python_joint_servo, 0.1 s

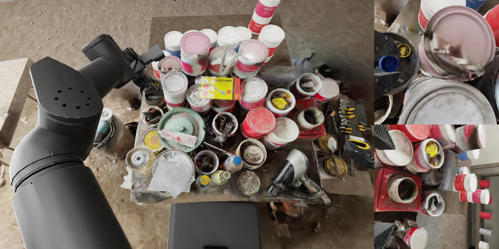R joints 25 -12 -31 -156 -4 71 42, 378 -324 320, 79 23 -57, 29 -96 1, 108. L joints 90 139 54 -51 60 17 -40, 595 384 163, 26 -23 -94, -83 -56 -9, 28. Camera 171 204 845, 35 2 -94, 9 -100 1
right.servo_j([0.437, -0.214, -0.543, -2.719, -0.068, 1.232, 0.725])
right.gripper.move(0.108)
left.servo_j([1.575, 2.425, 0.940, -0.889, 1.045, 0.299, -0.706])
left.gripper.move(0.028)

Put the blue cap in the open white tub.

left.servo_j([1.565, 2.414, 0.936, -0.903, 1.042, 0.301, -0.703])
left.gripper.move(0.019)
